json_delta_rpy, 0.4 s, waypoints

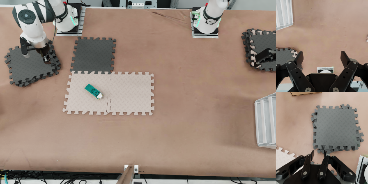R 352 -542 122, 7 -23 -97, -94 -35 1, 42. L 549 547 442, -3 -1 -100, -4 -100 1, 88. Camera 872 45 1041, -32 -2 -95, -2 100 -1

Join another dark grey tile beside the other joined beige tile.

{"right": {"position": {"x": 5.4, "y": -7.0, "z": 7.8}, "rotation": {"roll": -1.4, "pitch": -1.1, "yaw": -0.6}}}
